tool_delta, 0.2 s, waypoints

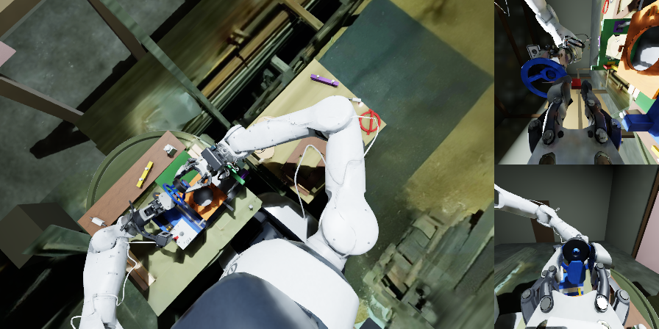R -192 744 18, -72 -35 -60, -64 1 76, 48. L -242 840 -24, 84 0 54, 0 100 1, 17. Camera 1132, 0 99 10, 100 0 0

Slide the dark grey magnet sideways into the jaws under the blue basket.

R494500498500500500457 L500500500500500500483
